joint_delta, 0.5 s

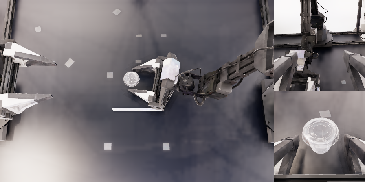R joints -11 33 44 1 -59 -1, 92 9 20, 18 93 -31, 98 -19 0, 60. L joints -2 -55 70 0 -15 0, -3 171 307, -2 -100 0, -100 2 -1, 60. Camera -171 -6 814, 28 1 -96, 1 -100 -1

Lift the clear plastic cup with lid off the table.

R502508497499506496500
